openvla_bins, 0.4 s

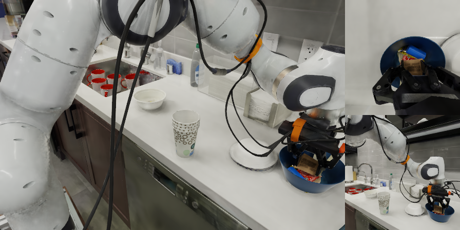R 390 151 716, 10 85 52, -68 -32 66, 53. Camera 539, 0 -87 -50

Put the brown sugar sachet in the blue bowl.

128 126 127 128 128 128 184
